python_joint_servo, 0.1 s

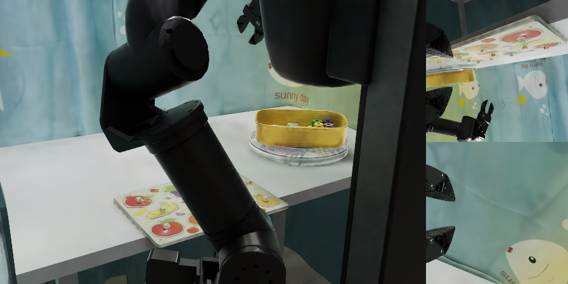R joints -23 -20 29 -112 -79 -16 -78, 593 -217 273, 79 -24 -57, -62 -36 -70, 37. L joints 41 46 -62 -75 127 -37 -92, -18 238 48, 87 -49 1, -7 -12 99, 43. Camera -656 650 465, 81 -48 -34, -51 -86 0
right.servo_j([-0.400, -0.350, 0.498, -1.959, -1.378, -0.287, -1.364])
right.gripper.move(0.037)
left.servo_j([0.718, 0.802, -1.085, -1.309, 2.220, -0.638, -1.610])
left.gripper.move(0.043)

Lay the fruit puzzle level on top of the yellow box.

right.gripper.move(0.038)
left.servo_j([0.679, 0.732, -1.079, -1.212, 2.274, -0.540, -1.645])
left.gripper.move(0.042)
